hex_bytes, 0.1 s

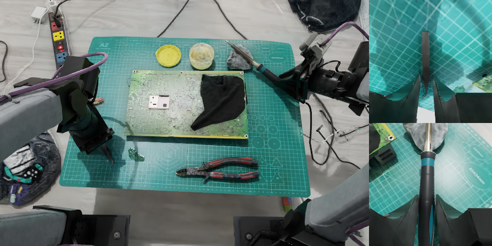R 249 599 356, -71 40 57, 63 1 78, 23. L -203 616 177, -6 100 7, 83 1 56, 16. Camera 631, -1 93 36, 100 1 0

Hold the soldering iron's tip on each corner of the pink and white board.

800800800800800800BC58138097B97F780E7FFAAF
